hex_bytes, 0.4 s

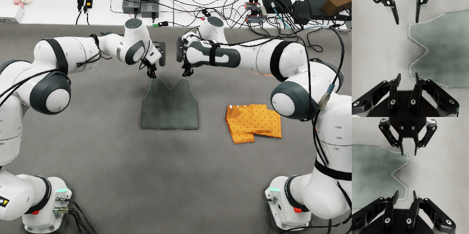R 73 950 667, -29 96 0, 0 0 100, 49. L -90 978 672, 17 99 0, -1 1 -100, 49. Camera 1023, 3 92 39, 100 -3 0

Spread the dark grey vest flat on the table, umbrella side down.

7FF7FF80580080080073E8018047FA800800800727
